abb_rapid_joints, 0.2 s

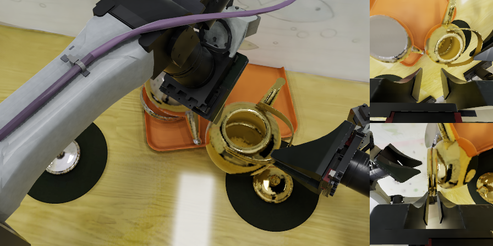R joints -21 86 37 -11 -73 32, 279 -157 143, 48 84 -25, -14 -20 -97, 19. L joints -32 113 106 -62 14 -3, 339 -31 166, 16 -39 -91, -55 -80 24, 44. Camera 100 -23 699, 37 4 -93, 10 -100 0
T_ROB_R: MoveAbsJ [-21.1,86.2,37.1,-11.1,-73.3,32.4], vmax, fine, tool0;
T_ROB_R: g_MoveTo 18.6;
T_ROB_L: MoveAbsJ [-32.0,112.9,105.7,-61.8,14.2,-2.5], vmax, fine, tool0;
T_ROB_L: g_MoveTo 44.0;

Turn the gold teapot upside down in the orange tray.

T_ROB_R: MoveAbsJ [-18.7,79.7,31.3,-7.6,-76.2,35.7], vmax, fine, tool0;
T_ROB_R: g_MoveTo 0.0;
T_ROB_L: g_MoveTo 44.2;
